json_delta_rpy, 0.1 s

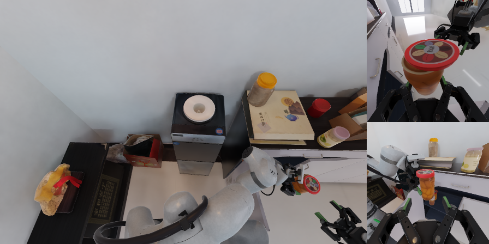R 93 -615 473, 89 43 -14, 44 -90 0, 86. L 190 -571 427, -39 -80 -46, -90 44 -1, 75. Camera 75 -20 1305, 51 1 -86, -4 -100 -4

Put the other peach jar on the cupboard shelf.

{"left": {"position": {"x": 0.0, "y": 0.4, "z": 0.1}, "grip": 0.40}}
